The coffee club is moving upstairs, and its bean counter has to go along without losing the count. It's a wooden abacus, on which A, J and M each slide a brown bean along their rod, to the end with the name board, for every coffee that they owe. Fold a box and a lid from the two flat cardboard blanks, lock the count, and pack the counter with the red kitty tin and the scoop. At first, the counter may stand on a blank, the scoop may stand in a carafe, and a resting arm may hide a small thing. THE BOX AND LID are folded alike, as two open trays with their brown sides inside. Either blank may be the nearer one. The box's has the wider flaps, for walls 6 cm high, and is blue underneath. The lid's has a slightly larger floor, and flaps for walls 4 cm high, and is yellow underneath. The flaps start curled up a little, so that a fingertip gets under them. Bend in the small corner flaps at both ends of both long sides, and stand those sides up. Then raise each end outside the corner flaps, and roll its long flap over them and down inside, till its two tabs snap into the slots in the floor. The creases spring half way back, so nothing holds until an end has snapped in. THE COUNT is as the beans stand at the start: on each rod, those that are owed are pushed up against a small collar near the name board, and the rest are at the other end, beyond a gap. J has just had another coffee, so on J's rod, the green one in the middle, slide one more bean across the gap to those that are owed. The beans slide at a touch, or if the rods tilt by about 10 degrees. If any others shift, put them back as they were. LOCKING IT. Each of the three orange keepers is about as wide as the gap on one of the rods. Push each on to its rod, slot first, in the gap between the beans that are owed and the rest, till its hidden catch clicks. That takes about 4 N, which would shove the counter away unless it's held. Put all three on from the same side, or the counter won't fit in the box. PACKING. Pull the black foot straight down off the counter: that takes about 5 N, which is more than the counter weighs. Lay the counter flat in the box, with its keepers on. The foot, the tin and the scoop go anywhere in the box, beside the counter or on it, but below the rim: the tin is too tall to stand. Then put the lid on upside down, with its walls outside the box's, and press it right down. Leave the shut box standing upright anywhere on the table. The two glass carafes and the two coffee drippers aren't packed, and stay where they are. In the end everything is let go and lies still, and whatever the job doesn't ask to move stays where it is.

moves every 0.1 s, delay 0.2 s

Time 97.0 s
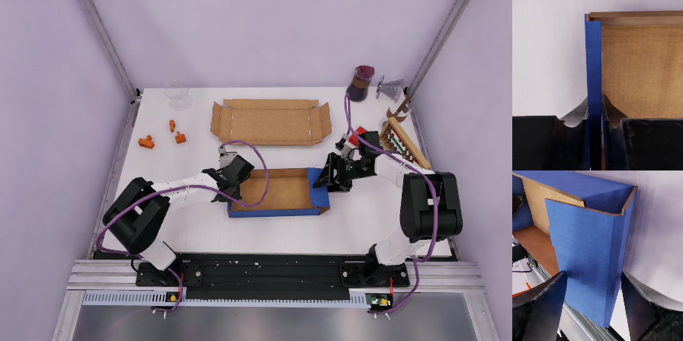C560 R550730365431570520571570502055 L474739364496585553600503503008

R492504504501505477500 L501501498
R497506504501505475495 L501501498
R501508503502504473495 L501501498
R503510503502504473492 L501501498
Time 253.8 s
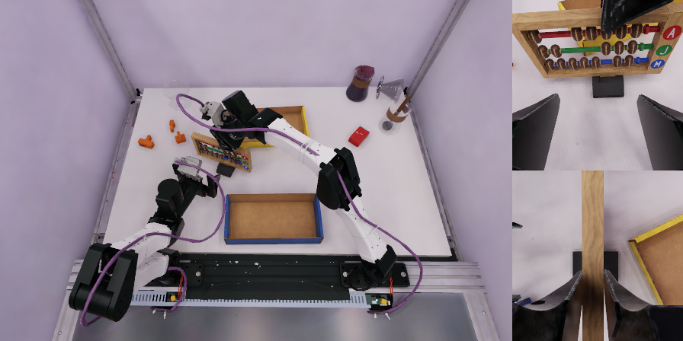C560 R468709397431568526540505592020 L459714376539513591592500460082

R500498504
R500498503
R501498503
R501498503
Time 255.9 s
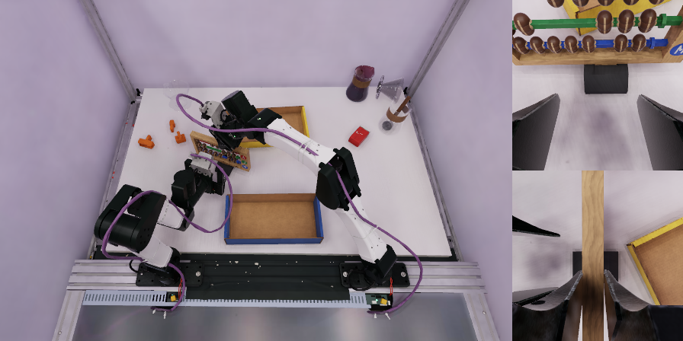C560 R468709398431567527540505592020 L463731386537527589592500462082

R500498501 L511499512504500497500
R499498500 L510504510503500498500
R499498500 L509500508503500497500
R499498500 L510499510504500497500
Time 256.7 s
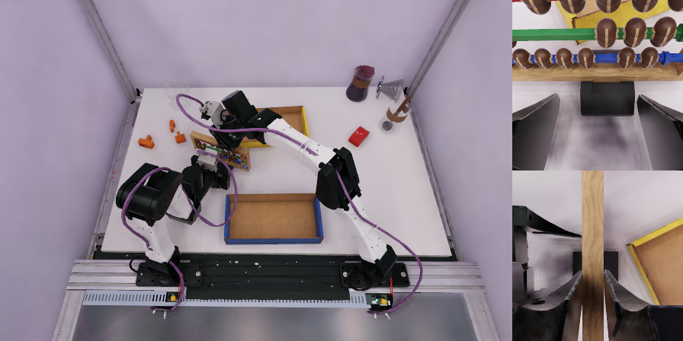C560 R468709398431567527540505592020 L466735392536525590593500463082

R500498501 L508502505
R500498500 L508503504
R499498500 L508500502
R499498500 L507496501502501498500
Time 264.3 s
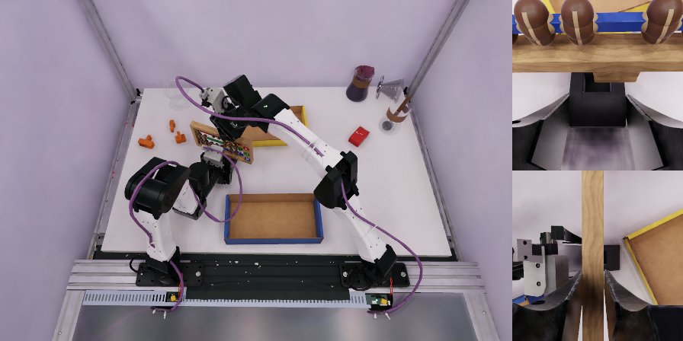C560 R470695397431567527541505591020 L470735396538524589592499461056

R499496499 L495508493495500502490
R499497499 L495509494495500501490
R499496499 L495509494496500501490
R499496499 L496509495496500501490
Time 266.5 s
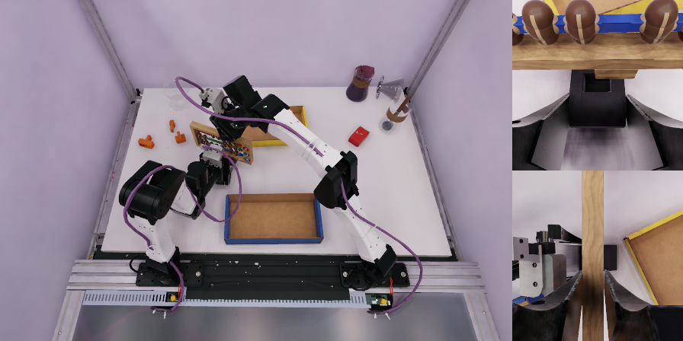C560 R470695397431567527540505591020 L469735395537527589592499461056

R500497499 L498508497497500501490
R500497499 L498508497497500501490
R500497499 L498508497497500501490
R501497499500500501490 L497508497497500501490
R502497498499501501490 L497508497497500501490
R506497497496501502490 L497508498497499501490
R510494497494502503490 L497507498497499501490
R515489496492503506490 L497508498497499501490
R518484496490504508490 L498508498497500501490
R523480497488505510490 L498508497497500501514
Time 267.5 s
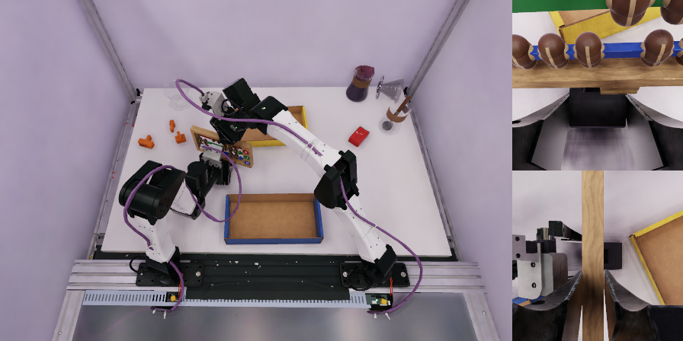C560 R470699395431569523540510591020 L469735395538527589592499461056

R524480495486506511490 L498508497497500501500
R522484493485505511490 L497505496497499501521
R521487491484505511490 L497501496498499501509
R520487491484504512490 L494488490498500501506
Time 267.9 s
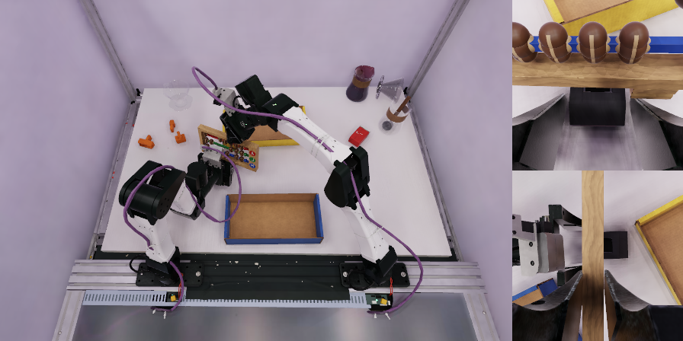C560 R477698395428567520544522587020 L469736394537528589592499461069

R520489490483504512490 L492476484
R520489490483504513490 L490467479
R520488490484504513490 L490467477
R519488489484504513490 L496476471495501502495
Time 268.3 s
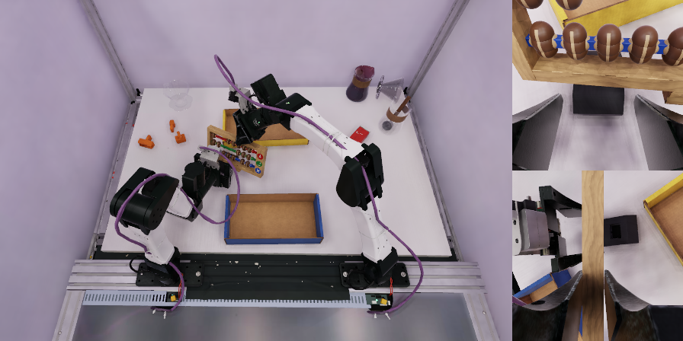C560 R485698393423563513547541578020 L467728390537526589593499462076

R518488489484504513490 L501484467491502504495
R512489489487502511490 L503495473490502504500
R510490490489501510490 L510499471488504505488
R509490491490501510490 L515501471486504507489
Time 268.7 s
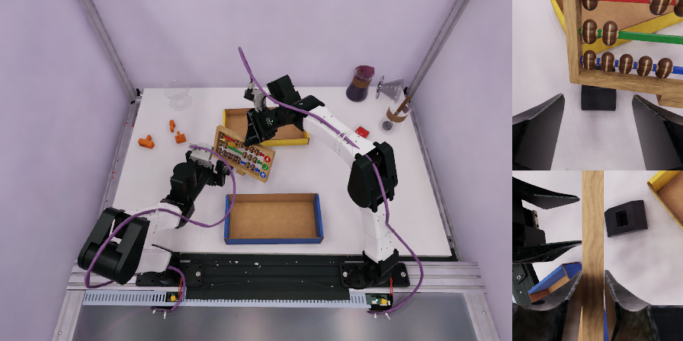C560 R491699391419557510547555569020 L466714383538522590592499461072

R511491491490501509490 L520494469487505507492
R511491490490501509490 L523479470490505506488
R511490491490501508490 L521476471491503506488
R510490492491501508490 L518481471489502507491
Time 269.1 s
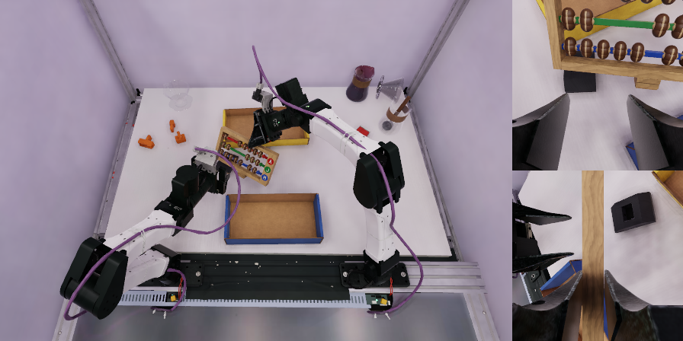C560 R494700390415553508545563563020 L472710374543530585589500455058

R509490491491500507490 L521484472489502508492
R508491491492500506490 L522485474489502508493
R507492491493500506490 L523486477490501507494
R506492491494499505490 L526487481491501507500
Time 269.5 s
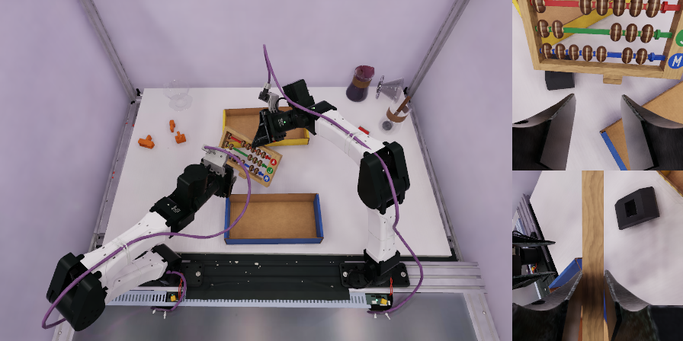C560 R496699390413549507543569558020 L480702365547537580586500449043

R505492491494499504490 L529489485492500507500
R504491492495499504490 L527492489493500507500
R504492492496499503490 L526492492494500506506
R504493493496499503490 L522491495496499505506
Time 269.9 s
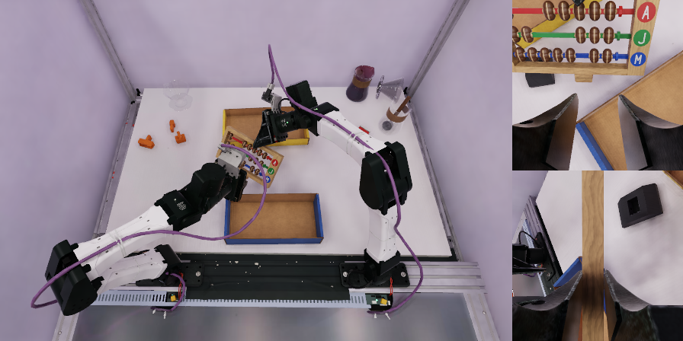C560 R497699390412547506542571556020 L490698359549545574583501445042

R504493493496499502490 L521491497497499504505
R504493493496499502490 L518492497498499503500
R504493493496499502490 L515493498498499503500
R504493493496499502490 L513494499
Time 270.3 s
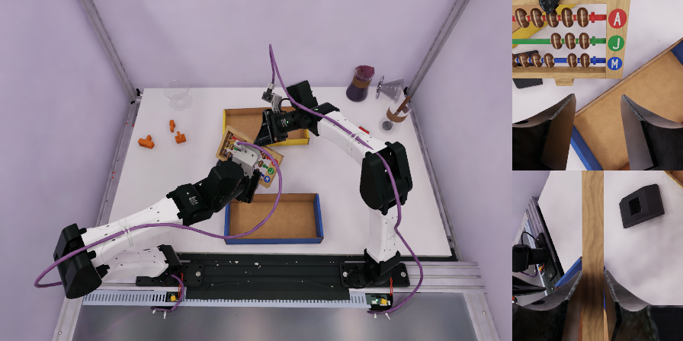C560 R497699390412547506542571556020 L496696357548549572583501444047

R504494493496499502490 L513493499499500502500
R504493493496499502490 L513494499
R504493493496499502490 L512494499
R504494493496499502490 L513493499499500502500
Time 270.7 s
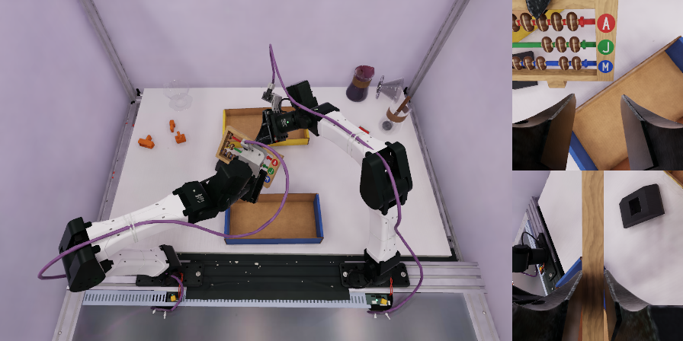C560 R497699390412547506542572556020 L499695357548551571582501443047

R504494493497499502490 L513493499
R504494493497499502490 L510494500
R504494493497499502490 L507496500
R504494492496499502490 L504497500
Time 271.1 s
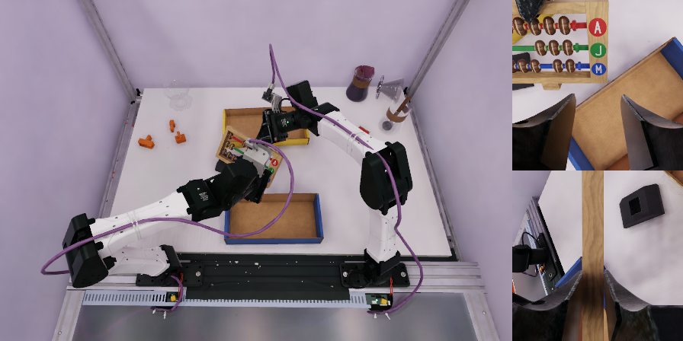C560 R497699390412547506542572556020 L502694356548552570582501443047

R504493492496499502490 L505497501
R503494493497499502490 L505496501
R502495494497499501490 L505496501
R502497495497499501490 L505496501
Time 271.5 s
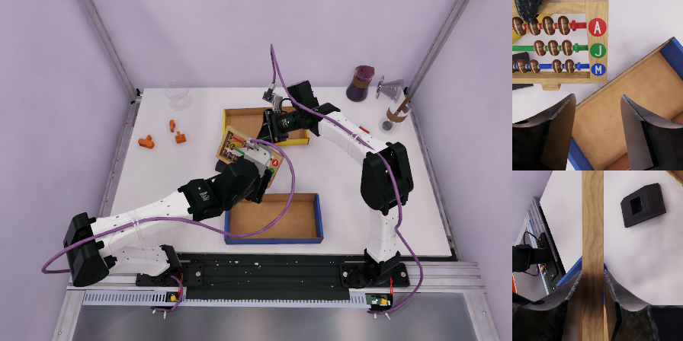C560 R497698389411546506541572556020 L502694356548552570582501443047

R502497495497499501490 L505496501
R502497495497499501490 L505496501
R502497495497499501490 L505496501
R502497495497499501490 L503498500
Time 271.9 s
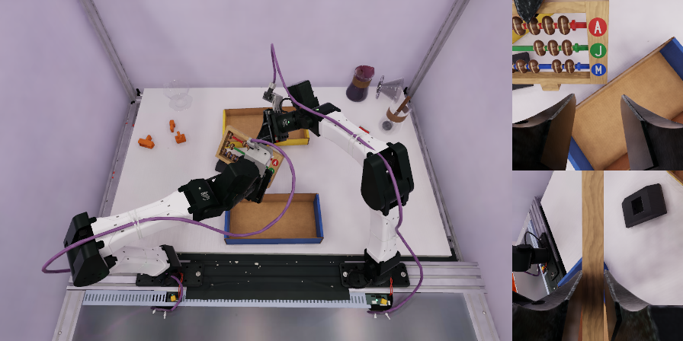C560 R497698389411546506541572556020 L502694356548553571582502443047

R502497495497499501490
R502498495497499500490
R502498496
R502499496
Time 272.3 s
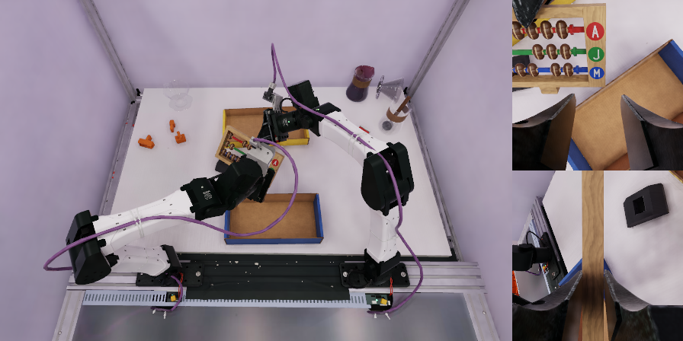C560 R497698389411545505540573555020 L503693356547552571582502443047

R502499497
R502499498
R502499498
R502498498
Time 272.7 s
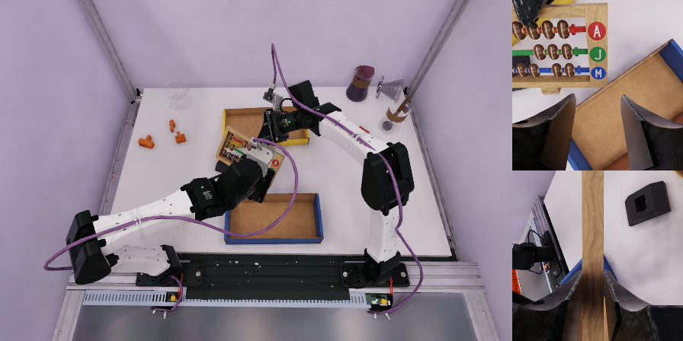C560 R498698388411545504540574555020 L503694356547553571582503443047

R501499498
R501498498
R501498499
R500498499
R500498499
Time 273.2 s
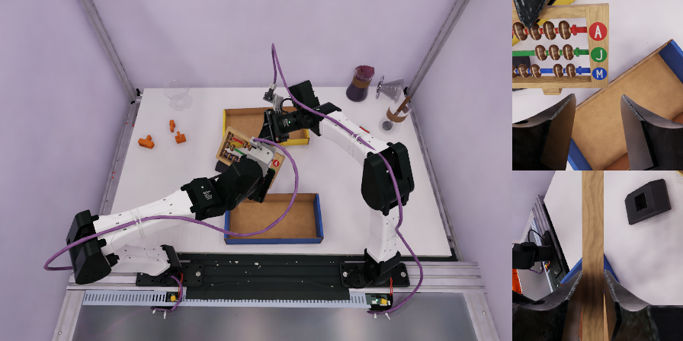C560 R498698388411546504540574554020 L503694356547553571582503443047

R500498499
R500498499 L503506505
R500498499 L507513509500500498500
R500498499 L506512509
R500497499 L508514510
R500497500 L506516510
R500497500 L506519511
R500497501 L504518508
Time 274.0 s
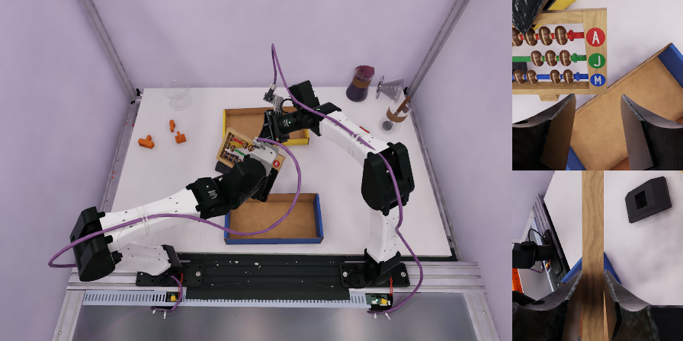C560 R498698388411546504541574553020 L506695358547551571583502444047

R499498501 L503516507499501498500
R499498501 L503513506
R499498501 L503514507
R499498501 L503516507
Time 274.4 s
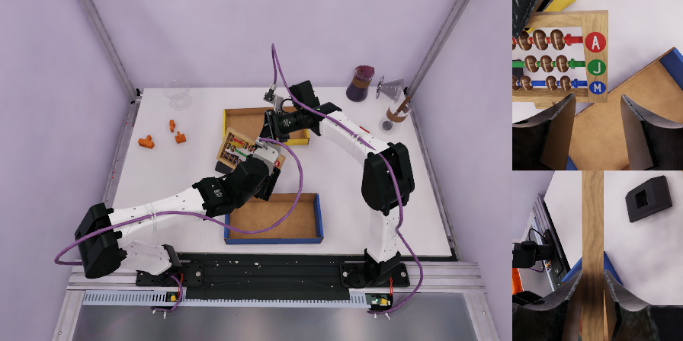C560 R498698387411546503541574553020 L507698360547552571583501444047

R499498502 L502517507
R499498501 L501516506
R499498501 L500513504
R499498501 L499510502
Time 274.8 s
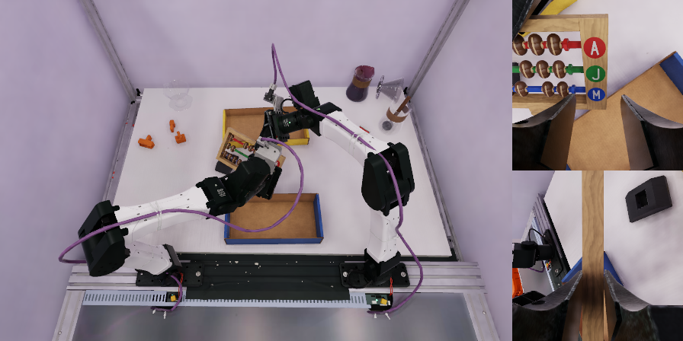C560 R498698387411546503541574553020 L509701362547551572583500445047

R499498502 L498509502
R499498502 L498509501
R499498502 L497510501
R499498502 L497510501
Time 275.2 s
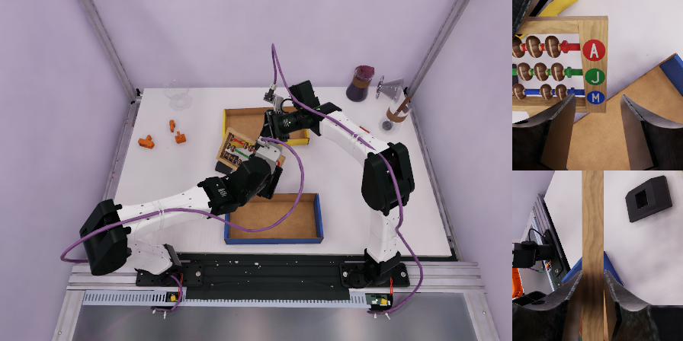C560 R498698387411546503541574553020 L509701362548551572583500445047

R499498501 L497510501
R499498501 L497510501
R500498501 L497510501
R500498502 L497510501
R500498501 L497509501
R499498501 L499505501
hold
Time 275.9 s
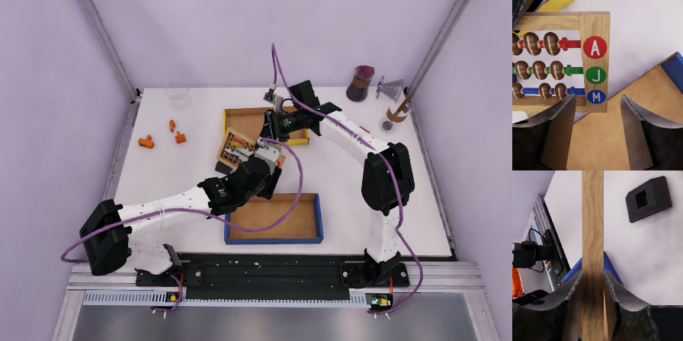C560 R498698388411546504540574553020 L508703362548552571583499445047

hold
hold
hold
hold
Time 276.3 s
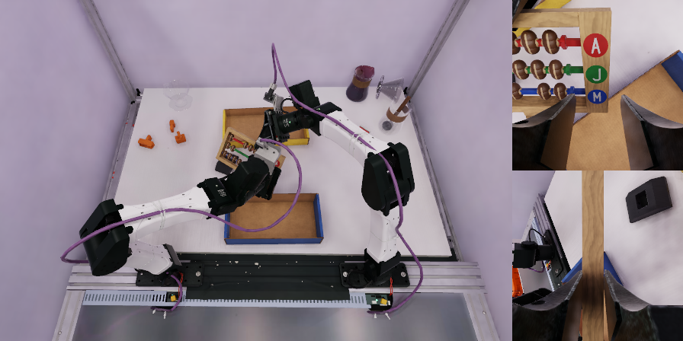C560 R498698388411546504540574554020 L509703363549551571583499444047

hold
hold
L501503502
L502506505
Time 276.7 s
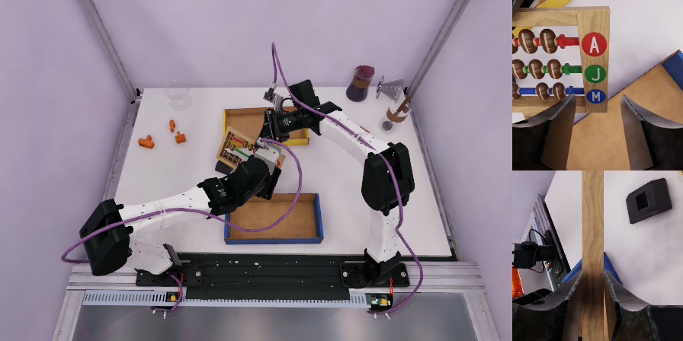C560 R498697388411546504540574554020 L509703363549551571582499443047

L504508506
L504509507
L505506506
L505504505
L504506505
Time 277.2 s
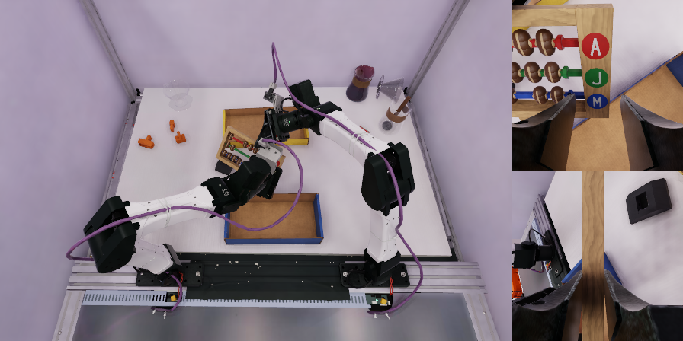C560 R498697388411546504540574554020 L510706365548552571583500444047

L504507505
R498500498 L503506504
R498500497 L502505503
R497499496497499502490 L501504501
